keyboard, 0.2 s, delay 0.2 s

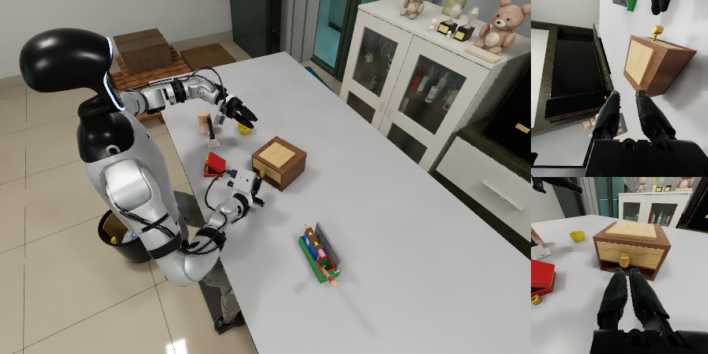R -25 653 575, 43 19 88, 90 2 -44, 6. L -41 553 727, 79 39 -47, -38 92 12, 20. Camera 719, 0 74 67, 100 0 0

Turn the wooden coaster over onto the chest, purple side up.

R> d6 s3 i4 q1 j12 z23 L> d12 f5 s1 k7 q8 j5 x10
